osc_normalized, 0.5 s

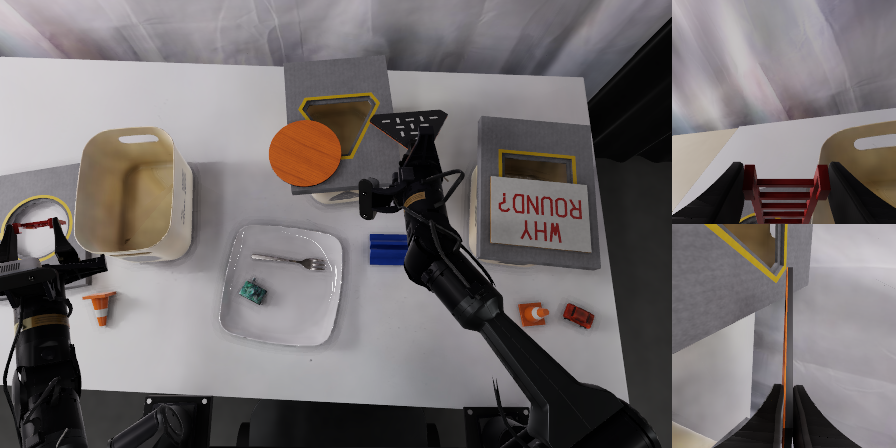R 460 -110 249, 89 -1 -46, 46 5 89, 5. L 289 441 293, 90 40 -15, 33 -87 -37, 48. Camera 148 3 859, 29 2 -96, 4 -100 -1

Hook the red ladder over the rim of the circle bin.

[0.000, 0.000, 0.000, 0.000, 0.000, 0.000, 1.00, 0.049, -0.162, -0.333, -0.369, 0.123, -0.192, 0.95]
